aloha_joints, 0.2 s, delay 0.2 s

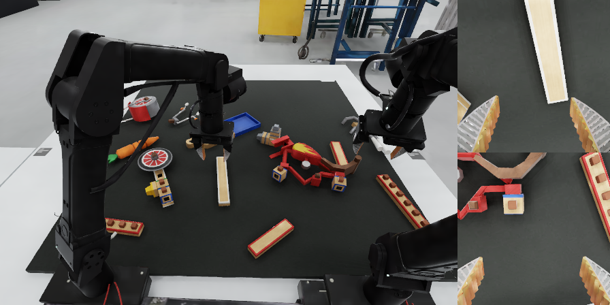R joints -4 71 67 -71 2 8, 242 -313 203, 24 -6 -97, -23 -97 0, 70. L joints -37 113 95 -72 0 -31, 301 64 128, -1 0 -100, -11 -99 0, 53. Camera -195 -3 566, 75 4 -66, 4 -100 -1
[-0.643, 1.965, 1.652, -1.250, 0.004, -0.533, 0.59, -0.071, 1.245, 1.165, -1.236, 0.033, 0.132, 0.77]

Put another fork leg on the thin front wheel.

[-0.691, 2.022, 1.563, -1.079, -0.006, -0.820, 0.59, -0.071, 1.245, 1.165, -1.236, 0.033, 0.132, 0.77]
